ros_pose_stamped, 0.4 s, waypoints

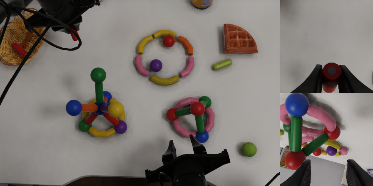R 148 -79 101, 76 3 -65, -24 94 -23, 36. L 417 177 140, 13 -6 -99, 36 -93 10, 16. Camera -2 4 805, 36 1 -93, 2 -100 -1
right_pose: {position: {x: 0.1482, y: -0.0793, z: 0.1011}, orientation: {x: -0.159, y: 0.895, z: -0.055, w: 0.413}}
right_gripper: {position: 0.0363}
left_pose: {position: {x: 0.4166, y: 0.1769, z: 0.1397}, orientation: {x: 0.980, y: 0.185, z: 0.061, w: 0.040}}
left_gripper: {position: 0.0164}

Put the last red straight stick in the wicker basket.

right_pose: {position: {x: 0.1706, y: 0.0105, z: 0.1019}, orientation: {x: -0.278, y: 0.871, z: -0.005, w: 0.405}}
right_gripper: {position: 0.0372}
left_pose: {position: {x: 0.4645, y: 0.2892, z: 0.1110}, orientation: {x: 0.923, y: 0.379, z: 0.037, w: 0.058}}
left_gripper: {position: 0.0007}
